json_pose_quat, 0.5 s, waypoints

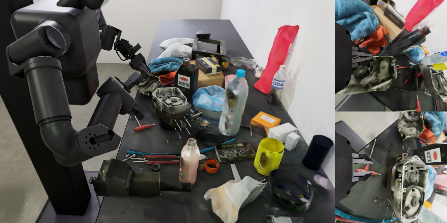R 217 2 70, 43 35 -83, 66 -75 2, 25. L 215 377 88, 68 -20 -71, -59 -72 -37, 5. Camera 397 -849 692, -5 82 -57, 100 6 0
{"right": {"position": [0.217, 0.002, 0.070], "rotation": [0.092, -0.894, -0.342, -0.273], "gripper": 0.025}, "left": {"position": [0.215, 0.377, 0.088], "rotation": [0.051, -0.845, 0.374, -0.380], "gripper": 0.005}}

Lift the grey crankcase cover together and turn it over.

{"right": {"position": [0.211, 0.042, 0.092], "rotation": [0.133, -0.821, -0.443, -0.335]}, "left": {"position": [0.163, 0.339, 0.091], "rotation": [0.041, -0.836, 0.386, -0.388], "gripper": 0.000}}
